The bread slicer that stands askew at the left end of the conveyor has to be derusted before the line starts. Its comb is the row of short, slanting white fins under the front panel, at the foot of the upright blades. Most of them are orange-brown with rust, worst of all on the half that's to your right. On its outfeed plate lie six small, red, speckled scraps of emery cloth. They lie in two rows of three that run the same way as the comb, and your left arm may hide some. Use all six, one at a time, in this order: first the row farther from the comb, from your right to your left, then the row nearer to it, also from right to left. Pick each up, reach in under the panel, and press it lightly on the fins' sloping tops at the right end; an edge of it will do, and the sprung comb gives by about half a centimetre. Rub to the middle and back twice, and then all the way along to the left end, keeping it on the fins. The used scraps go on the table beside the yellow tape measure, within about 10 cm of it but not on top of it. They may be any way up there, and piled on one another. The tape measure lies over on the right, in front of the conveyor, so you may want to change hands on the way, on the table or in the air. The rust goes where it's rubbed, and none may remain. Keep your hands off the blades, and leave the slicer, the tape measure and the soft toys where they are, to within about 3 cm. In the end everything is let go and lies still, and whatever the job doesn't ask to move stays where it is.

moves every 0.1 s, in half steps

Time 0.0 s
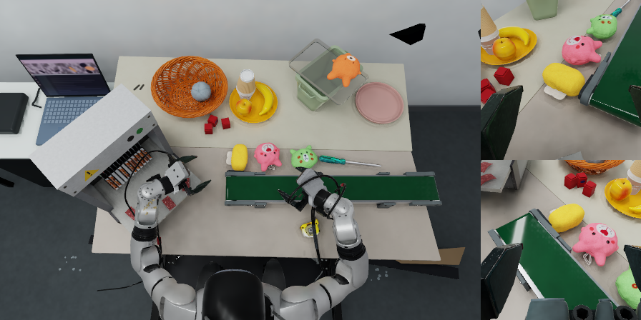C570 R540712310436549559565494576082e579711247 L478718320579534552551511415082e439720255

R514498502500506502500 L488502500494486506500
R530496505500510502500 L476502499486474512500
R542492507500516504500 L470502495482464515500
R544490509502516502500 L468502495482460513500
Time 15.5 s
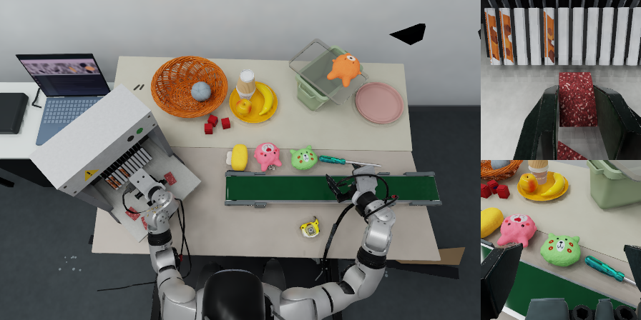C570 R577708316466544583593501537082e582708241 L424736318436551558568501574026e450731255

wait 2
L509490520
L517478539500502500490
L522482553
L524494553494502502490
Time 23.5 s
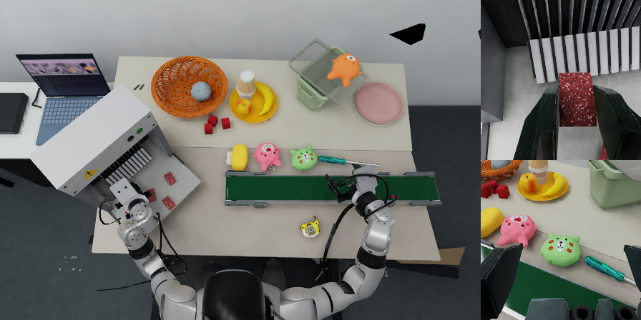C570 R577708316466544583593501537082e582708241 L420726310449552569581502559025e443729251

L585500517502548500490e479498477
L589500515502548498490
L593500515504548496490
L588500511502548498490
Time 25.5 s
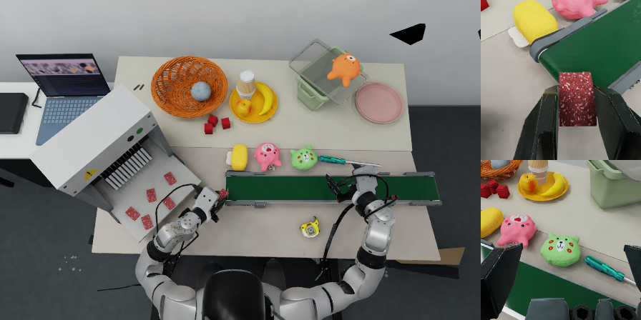C570 R577708316466544583593501537082e582708241 L493738304555553564577498436025e441729249

L573510472506532498490
L571510472504530498490
L573510470504528498490
L573510470504526498490
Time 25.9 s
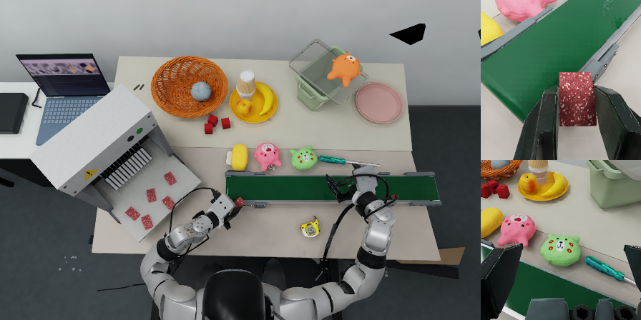C570 R577708316466544583593501537082e582708241 L506741298567553553563498422025e445730251

L573510472504524498490
L573510474504522498490
L571512478504520500490
L571514478504518500490
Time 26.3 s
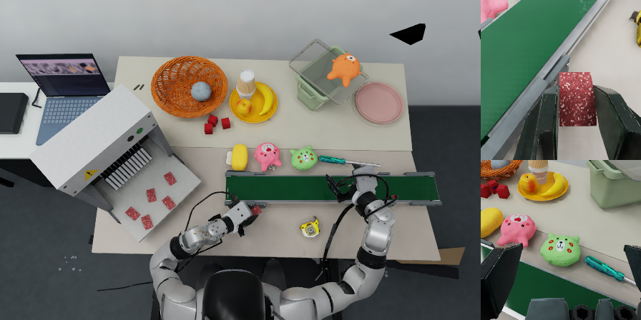C570 R577708316466544583593501537082e582708241 L519744292574552543551498414025e451732254

L571514478504516500490
L571514478502514498490
L573512480502514498490
L571512480504512500490
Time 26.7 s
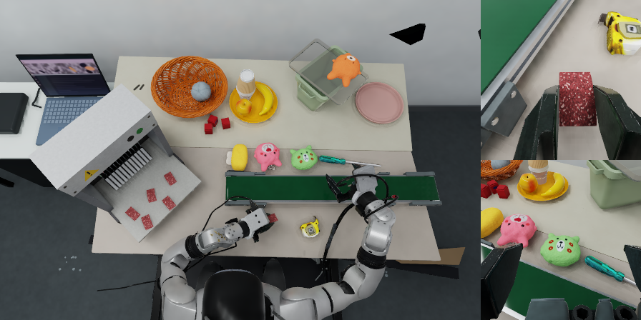C570 R577708316466544583593501537082e582708241 L533748287578552534541498409025e459734257

L567510482504510500490
L558508484504508500490
L548506490
L530500497
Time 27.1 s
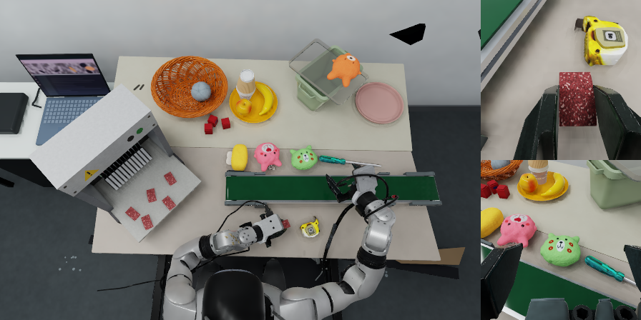C570 R577708316466544583593501537082e582708241 L542751283579553530536499407025e466735258

L524496499502502496490
L524494499
L528492497
L526492497
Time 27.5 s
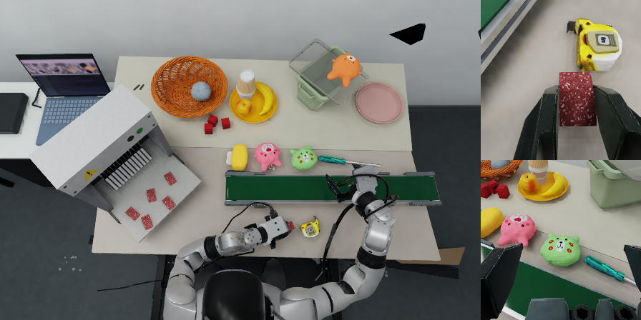C570 R577708316466544583593501537082e582708241 L546752282580553529535498406025e469735257

L520492499504500498490
L520490501
L520490499504502496490
L520492499
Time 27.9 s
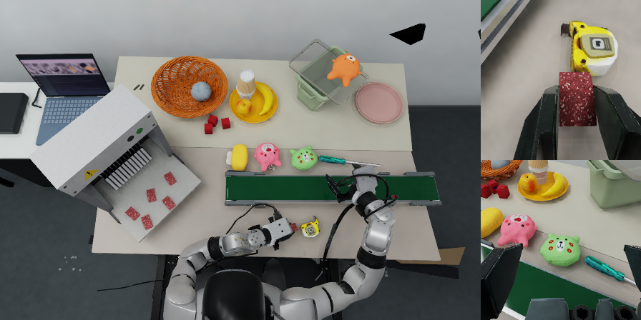C570 R577708316466544583593501537082e582708241 L548753281580553529534499406025e471735257

L516490501
L512486502
L508486504
L506486504
L506486504
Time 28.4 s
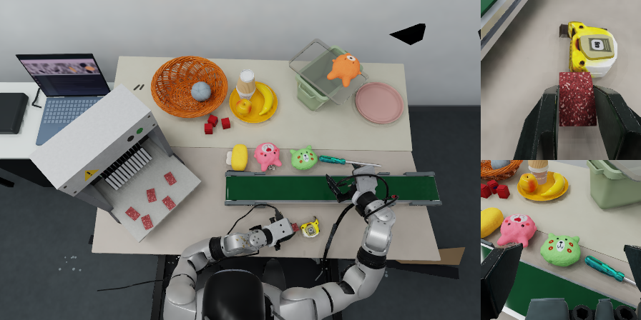C570 R577708316466544583593501537082e582708241 L549753281580553529534499406025e472735257

L506484504
L504488504
L504490502
L502494500
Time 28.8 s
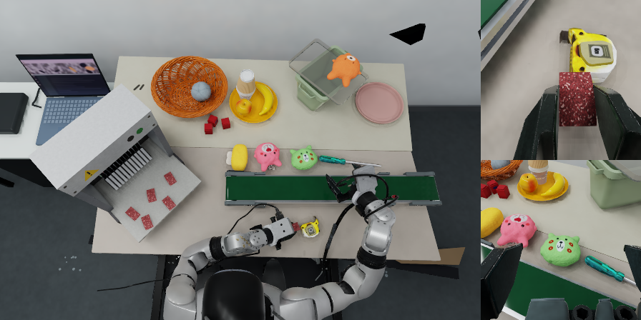C570 R577708316466544583593501537082e582708241 L550752281581551529534499406025e472735258

L502496500
hold
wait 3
L500516508
L500530514
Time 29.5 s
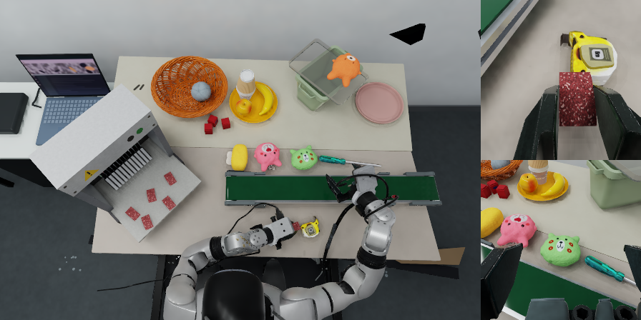C570 R577708316466544583593501537082e582708241 L550752282581550529534499406025e472735257

L500542512
L498544504
L498540500
L498534498
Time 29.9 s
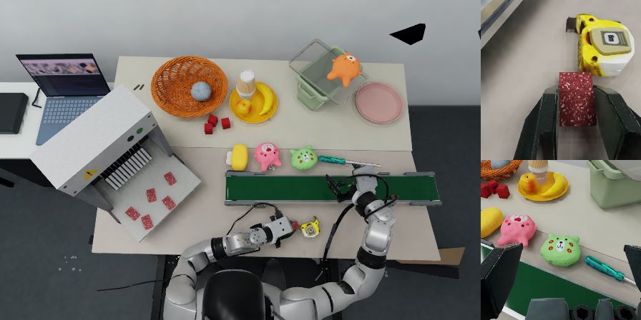C570 R577708316466544583593501537082e582708241 L550758283581550530534500406025e471736257

L498522498498500502524
L498514496498500502524
L498508496498500502519
L500506496
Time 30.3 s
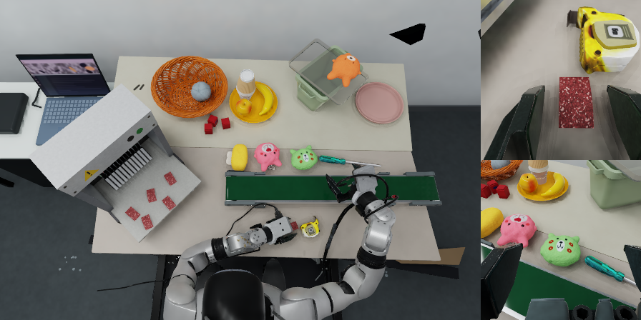C570 R577708316466544583593501537082e582708241 L550760283581551530534500406048e471736256

L500506496
L498508496
L500506496
L500492498
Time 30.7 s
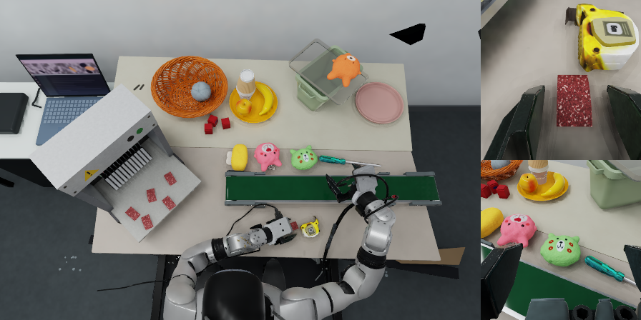C570 R577708316466544583593501537082e582708241 L550760283581551529534500406048e471736256

L500478500
L490454496
L484438493
L486454492
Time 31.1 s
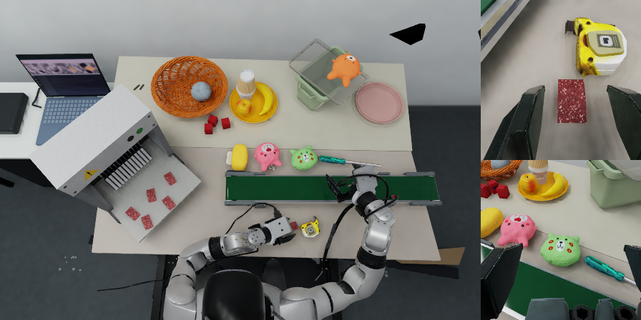C570 R577708316466544583593501537082e582708241 L548754282580552529534500406048e471735257

L494476496
L498492502
L500494502
L500494502
L500494502
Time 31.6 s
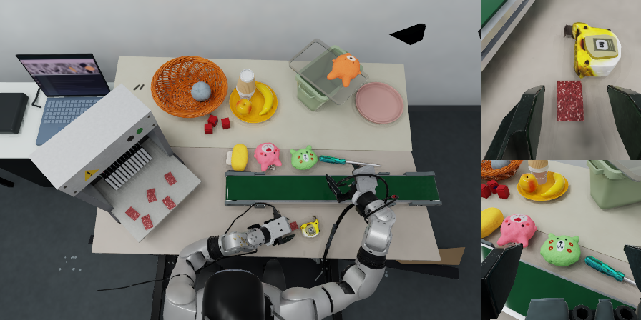C570 R577708316466544583593501537082e582708241 L548753282581552529534499406048e470735258

L500496502
hold
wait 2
L480488515500492500500
L459474531500482500500
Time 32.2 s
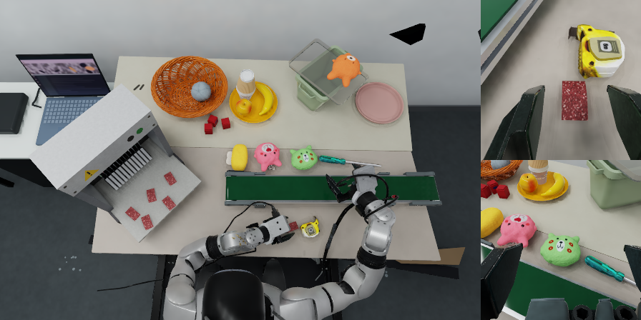C570 R577708316466544583593501537082e582708241 L546751284580551532537500407048e469735258

L445466540500476500500
L443466538498474500500
L439468536498474500500
L437470536498474500500
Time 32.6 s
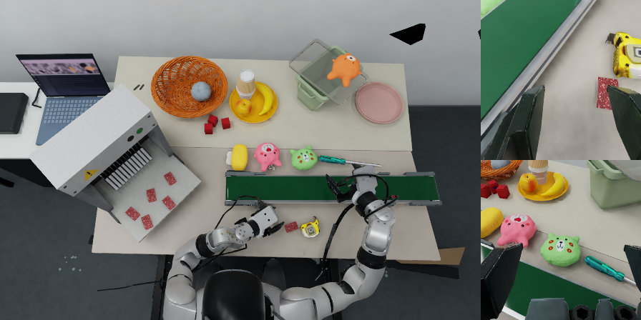C570 R577708316466544583593501537082e582708241 L536744291574551544551500414048e466735258

L435470534500472500500
L435472534500470500500
L433474530498470500500
L431476530498470500500
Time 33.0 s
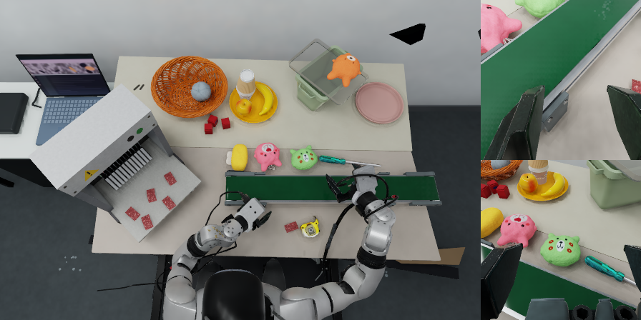C570 R577708316466544583593501537082e582708241 L524739297565550557566500425048e465736256

L431478524498470500500
L429482522498468502500
L427486518498468502500e482498499
L423488517498468502500e462494501
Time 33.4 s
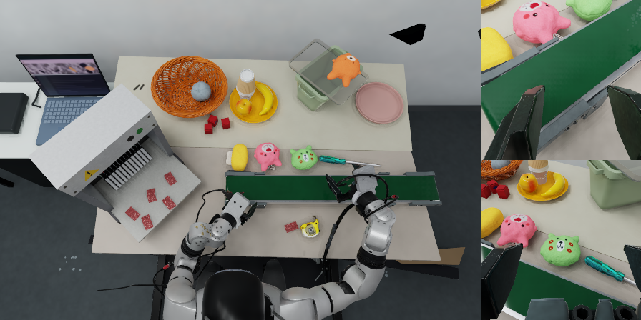C570 R577708316466544583593501537082e582708241 L510734302551550570581502441048e465736255

L426492508496468500500
L434492502496468496500
L426500500496466498500
L422500499498464500500e439490480
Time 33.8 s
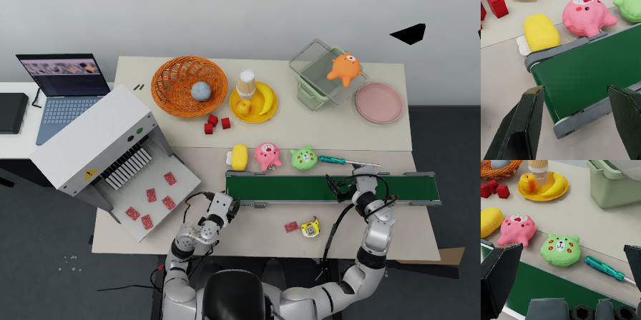C570 R577708316466544583593501537082e582708241 L497733304535550579591501459048e458736253

L422502497498464500500e433486478
L426504496498466498500
L434504494496466496500
L424502496498462498500
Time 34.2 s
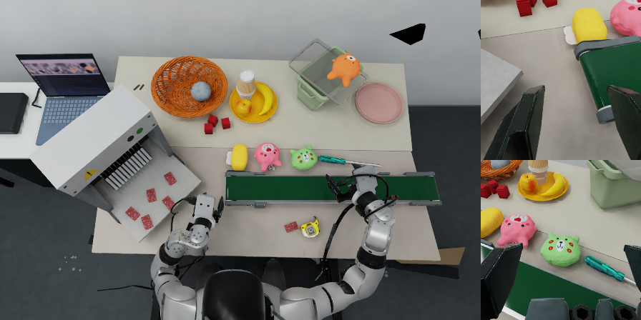C570 R577708316466544583593501537082e582708241 L483732303517550585598500481048e448734249

L420502495498462500500e453484472
L418504493498462500500e447478468
L420504491498462500500
L426504488498462496500
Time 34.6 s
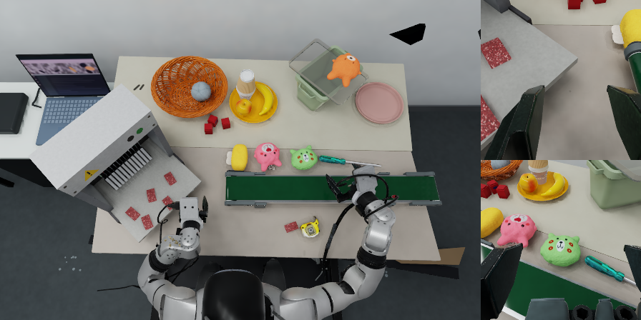C570 R577708316466544583593501537082e582708241 L469732302497550586600500503048e441732244

L424502488500464498500
L432502488500468500500e465478471
L444502490498474502500e465472475
L466502495498482502500
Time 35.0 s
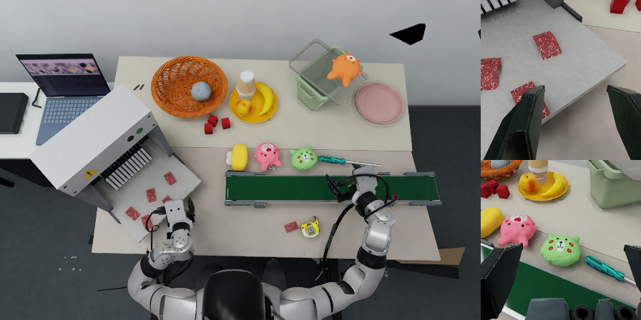C570 R577708316466544583593501537082e582708241 L459732300482550585598500521048e436729239

L474506493498486498500
L472508491498486500500
L468506493498486502500e479480483
L472502495498488504500e478476487
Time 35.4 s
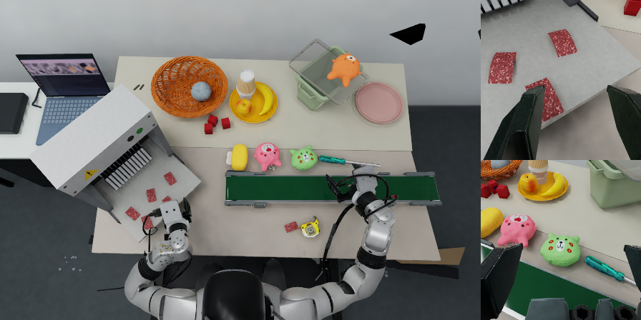C570 R577708316466544583593501537082e582708241 L455732299476550583596500527048e435728237

L476506495498490502500
L480508493498490500500
L476506493498490502500
L474502495500490502500e484480491
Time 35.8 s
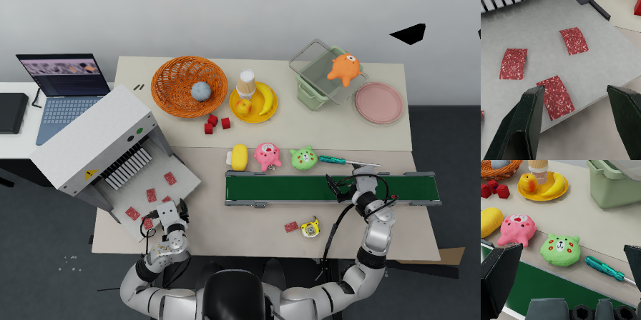C570 R577708316466544583593501537082e582708241 L452732298473551582595499531048e433726236

L480502497500492502500e486480492
L488502498
L494506500
L492504500
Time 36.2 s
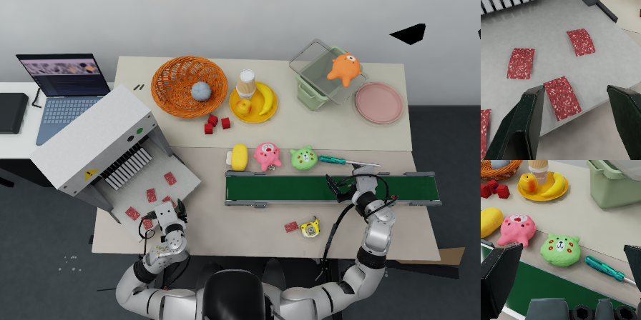C570 R577708316466544583593501537082e582708241 L451732298472551581594499533048e431724235

L492504500
L492504500
L492504500
L494504498
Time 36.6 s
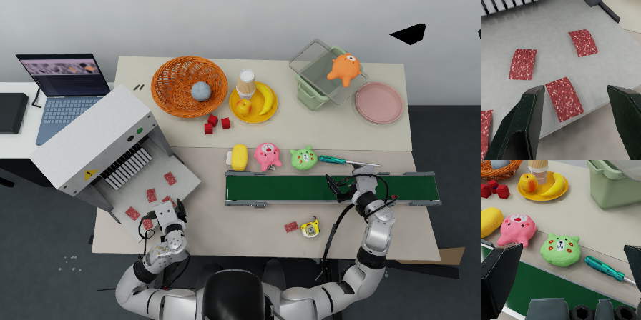C570 R577708316466544583593501537082e582708241 L450733298471551581594500534048e431724235

L496502498
hold
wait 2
L494512504500492500500
L490524508500484500500
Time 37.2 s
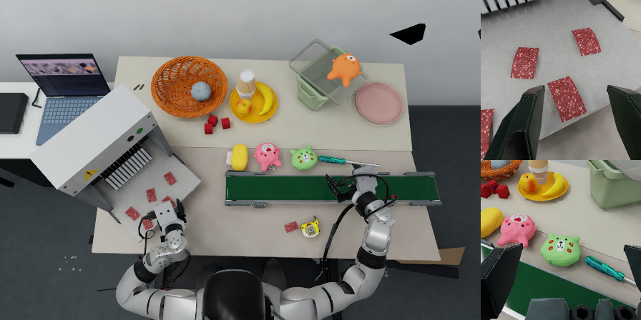C570 R577708316466544583593501537082e582708241 L450734298469551580593500537048e432725235

L488532512498480502500
L486532512500480502500
L490530508500484502500
L494528506500488502500
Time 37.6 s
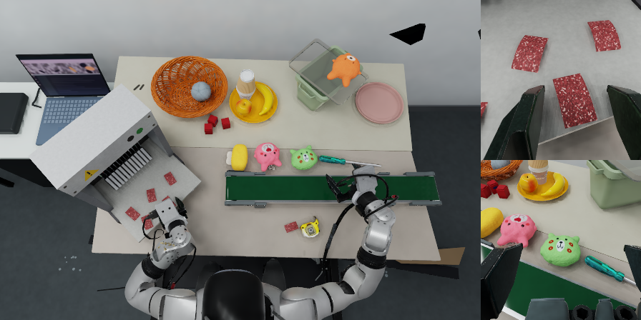C570 R577708316466544583593501537082e582708241 L448739300459551576588500547048e435729236

L498526504
L500522502
L502514500500500500460
L504510498500502500460
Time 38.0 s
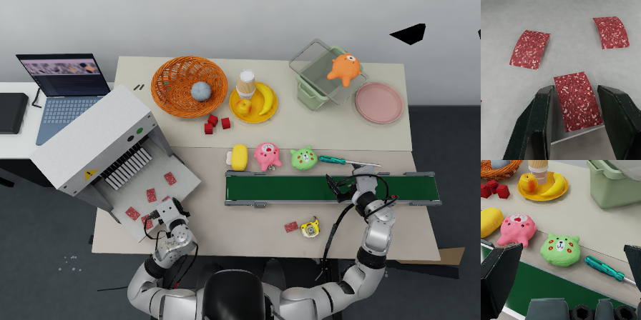C570 R577708316466544583593501537082e582708241 L447742301457550576587500549030e437731236

L506510496498502500467
L506510496496502498475
L506510496496502498475
L506510496496502498475
L506498496
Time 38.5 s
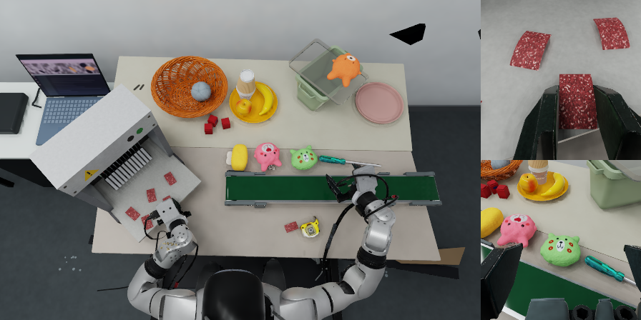C570 R577708316466544583593501537082e582708241 L447742301457549576587500549026e436730236

L506486496
L502468504496508498490
L497448516500512500490
L495454516504508500490
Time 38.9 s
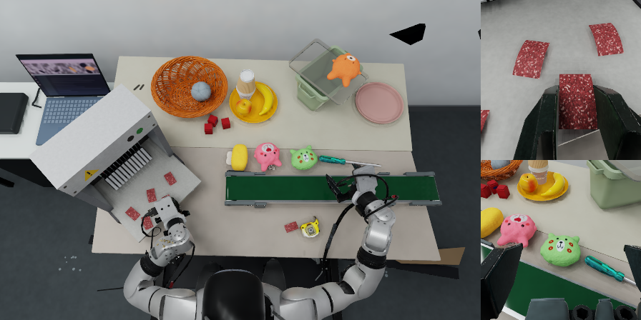C570 R577708316466544583593501537082e582708241 L447738301461552576589502545026e435728238

L498474508504504498490
L498486504
L498486504
L498486506
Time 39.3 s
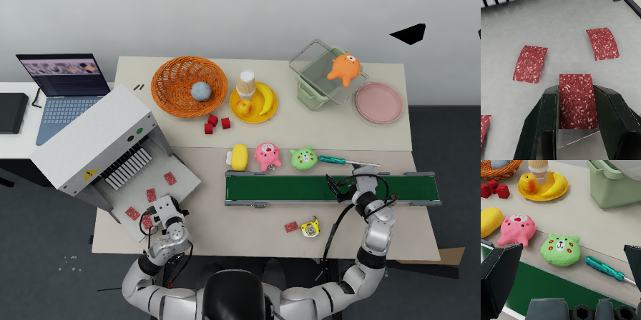C570 R577708316466544583593501537082e582708241 L447737301462553576590501544026e434727238

L498486506
L500488504
L500492502
L500494502
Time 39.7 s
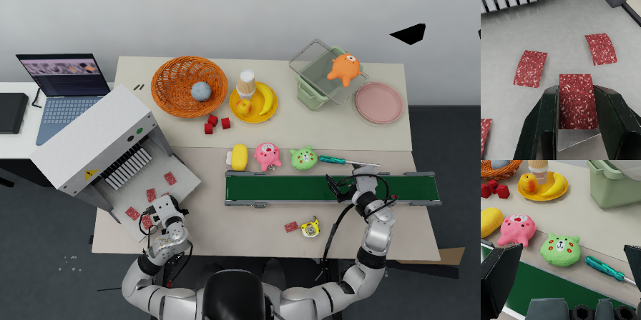C570 R577708316466544583593501537082e582708241 L447735302462552577590501544026e434726239

hold
hold
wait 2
L487494524500488500490
L474488549500476500490
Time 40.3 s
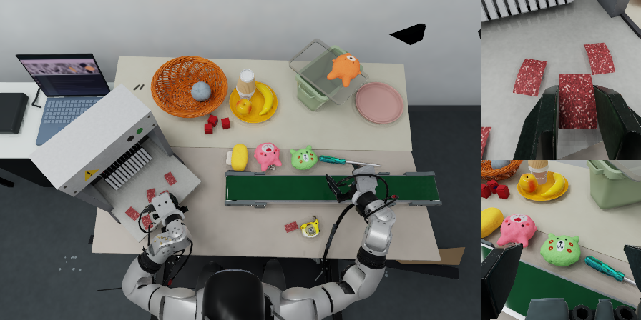C570 R577708316466544583593501537082e582708241 L446733305459550577588499547026e435726241

L464492563498470500490
L458502563494470502490
L458506563494472500490
L456502565496472502490
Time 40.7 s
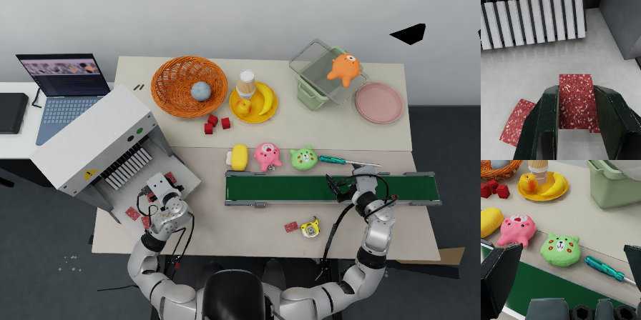C570 R577708316466544583593501537082e582708241 L440731317447550569579499561026e438722253

L458506567496476502490
L458506567496478504490
L456508567496482504490
L456508567496484504490
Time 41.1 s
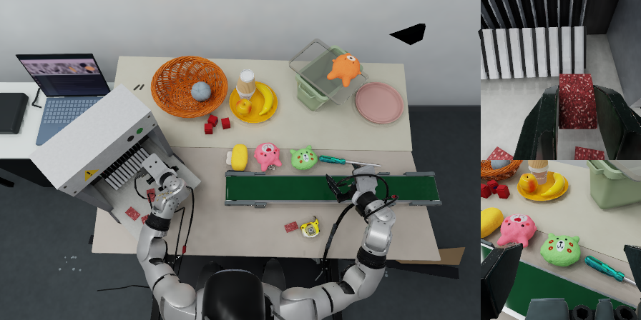C570 R577708316466544583593501537082e582708241 L434731330440551562571499570026e444718262

L464516547496490504490
L473522525496494504490
L484520515
L495512516
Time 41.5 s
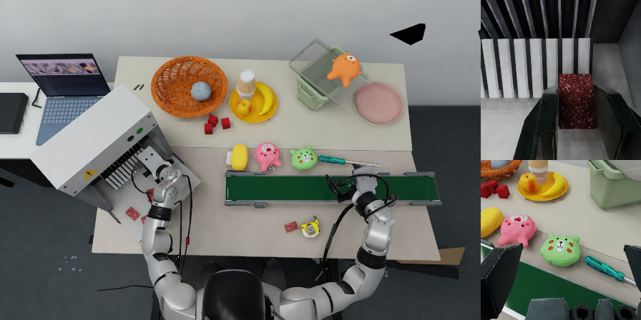C570 R577708316466544583593501537082e582708241 L429735335437552558568501573026e447715265

L492504504
L488498494
L475496473
L461498455
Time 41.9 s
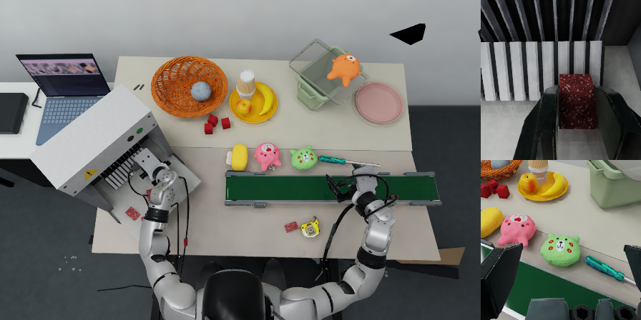C570 R577708316466544583593501537082e582708241 L425735333437551559569501573026e444716263

L454496447
L456496447
L467496459
L477496471
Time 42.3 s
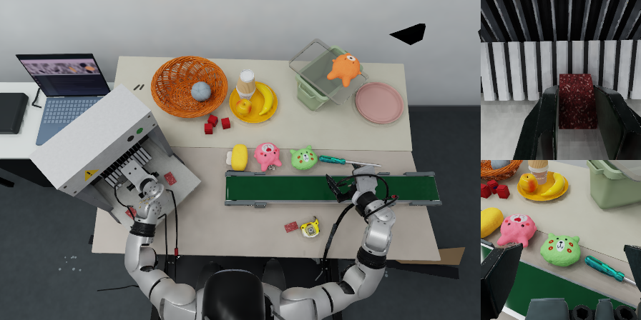C570 R577708316466544583593501537082e582708241 L417735324437551559569501573026e437717255

L496498494
L510500510
L529500531
L541502545
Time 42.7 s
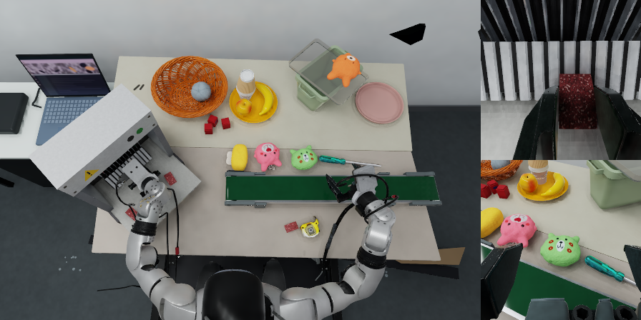C570 R577708316466544583593501537082e582708241 L421735327438551559569500572026e439717257

L546502553
L542504551
L531504539
L521504529
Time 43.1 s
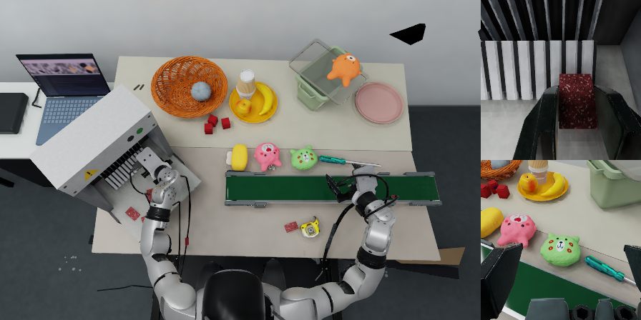C570 R577708316466544583593501537082e582708241 L428735335438552559569500573026e446716264

L502500508
L490500490
L473498469
L461498455
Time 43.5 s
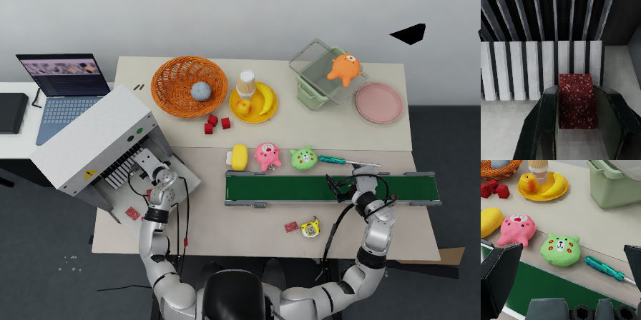C570 R577708316466544583593501537082e582708241 L425735333437551559569501573026e444716263

L454496447
L454498445
L467498457
L477496471
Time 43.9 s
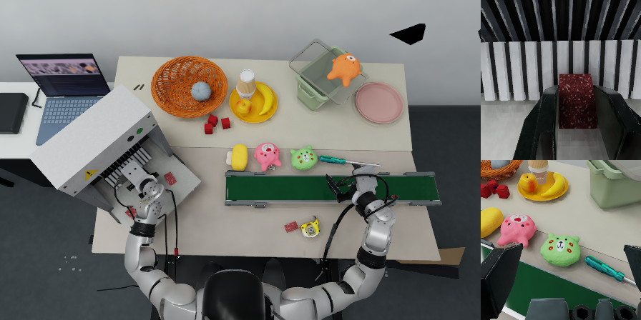C570 R577708316466544583593501537082e582708241 L417735324437551559569501573026e437717255

L498496494
L508498510
L529500533
L542502547
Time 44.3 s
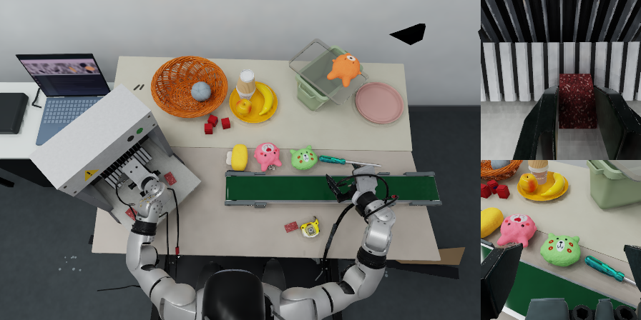C570 R577708316466544583593501537082e582708241 L421734327438551559569500572026e439717257

L546504551
L542504551
L531504539
L521504529
